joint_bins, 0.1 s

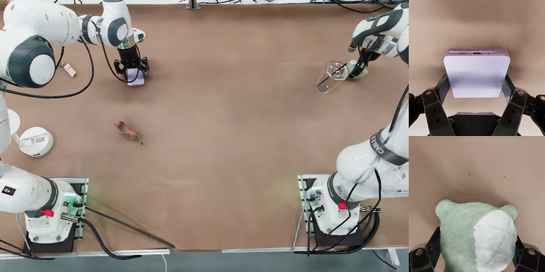R joints -13 29 -9 -116 8 146 -83, 551 -749 29, 0 1 -100, 83 -56 -1, 71. L joints -20 41 -3 -97 -10 123 -22, 542 260 10, -29 -4 -96, 9 -100 1, 75. Camera -157 -17 1035, 37 -2 -93, -3 -100 1

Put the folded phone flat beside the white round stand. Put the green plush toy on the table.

127 127 129 128 129 127 126 93 128 128 128 128 128 128 128 190
